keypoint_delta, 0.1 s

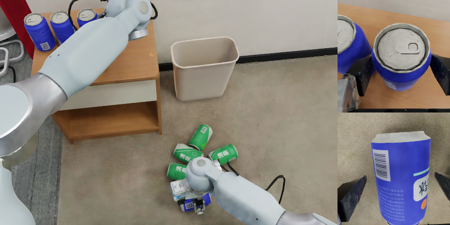R 94 1157 294, 0 100 -1, -26 1 97, 88. L -170 657 730, -29 67 68, 92 0 38, 66. Camera 1193, 0 86 51, 100 0 0

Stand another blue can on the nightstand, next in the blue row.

R499508501498500505501499497 L502505500463500484538500515
